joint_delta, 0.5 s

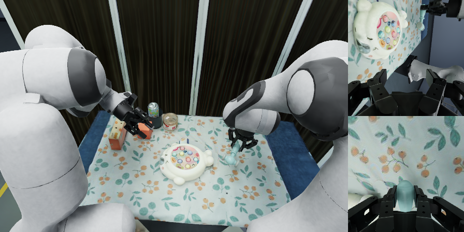R joints 4 6 -5 -146 13 151 -26, 454 -249 95, 0 10 -100, -52 -85 -8, 28. L joints 10 16 1 -122 -43 89 6, 429 158 207, -41 -78 -47, -9 -48 87, 68. Camera -134 37 822, 73 1 -68, 3 -100 1

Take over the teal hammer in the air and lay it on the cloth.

R473522459502409503505472 L499506499503500499501499
